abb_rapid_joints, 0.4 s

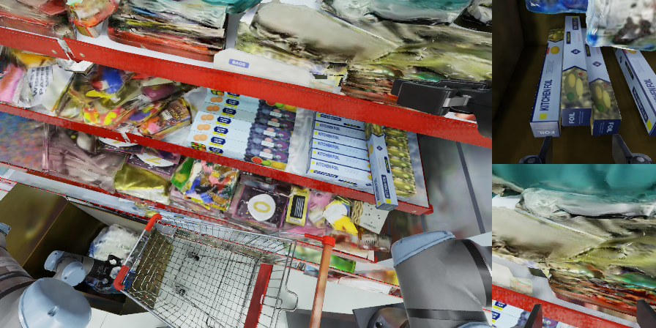R joints -8 -31 -125 -99 33 74, 374 -313 1450, 85 2 -53, 0 -100 -3, 87. L joints -33 -200 -79 -24 80 -14, 306 516 378, -14 -55 -83, 96 -28 2, 59. Camera 130 -12 1675, 50 -10 -86, -11 -99 5
T_ROB_R: MoveAbsJ [-8.4,-30.7,-125.3,-98.7,33.3,73.7], vmax, fine, tool0;
T_ROB_R: g_MoveTo 87.3;
T_ROB_L: MoveAbsJ [-33.4,-200.3,-78.7,-24.1,79.6,-14.4], vmax, fine, tool0;
T_ROB_L: g_MoveTo 58.6;

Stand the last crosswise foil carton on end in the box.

T_ROB_L: MoveAbsJ [-37.0,-177.8,-104.9,-16.4,78.3,-14.4], vmax, fine, tool0;
T_ROB_L: g_MoveTo 58.5;
